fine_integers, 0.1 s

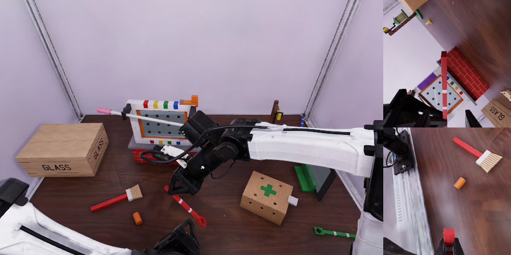R 179 41 173, -9 65 -75, 91 -25 -33, 9. L 96 9 138, 92 -22 -34, -12 66 -74, 38. Camera -158 -20 663, 77 2 -64, 2 -100 -1
17912,4140,17260,-20422,-13788,-4034,927,9616,935,13752,-6578,18795,-7590,3771

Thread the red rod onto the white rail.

17910,4140,17259,-20400,-13787,-4021,0,9805,833,14123,-6400,18545,-7548,3830
